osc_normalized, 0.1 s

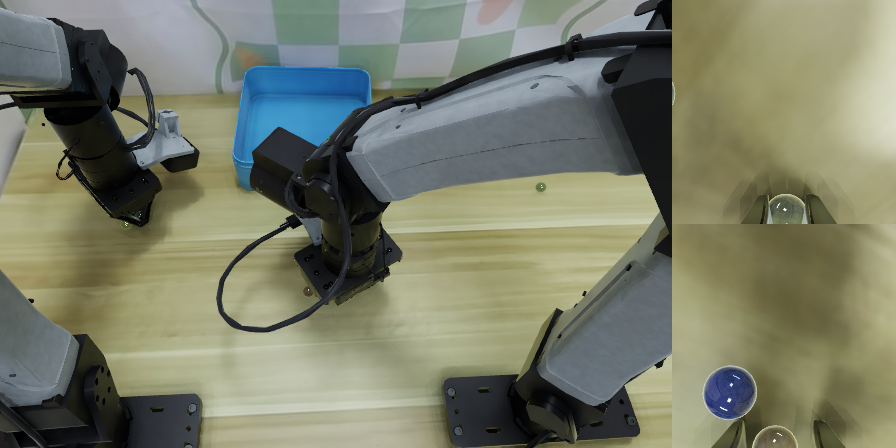R 150 -34 14, -1 -1 -100, 49 -87 0, 23. L 272 236 15, -2 0 -100, -75 -66 2, 13. Camera -87 6 548, 53 -5 -85, -6 -100 2

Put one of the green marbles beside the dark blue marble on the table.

[0.005, 0.004, 0.055, 0.001, -0.004, 0.000, 0.55, 0.007, -0.001, 0.054, 0.001, -0.007, 0.000, 0.81]
